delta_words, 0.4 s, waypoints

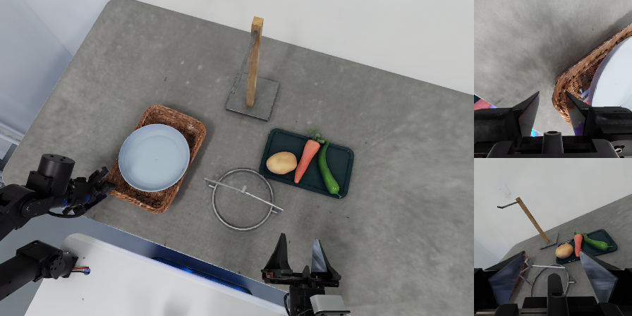R 133 603 8, 5 11 99, 86 50 -10, 88. L -352 753 142, 31 92 24, 73 -40 56, 41. Camera 805, 0 95 30, 100 0 0

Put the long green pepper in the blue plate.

L right 21 away 15 tipaway 0 close 1
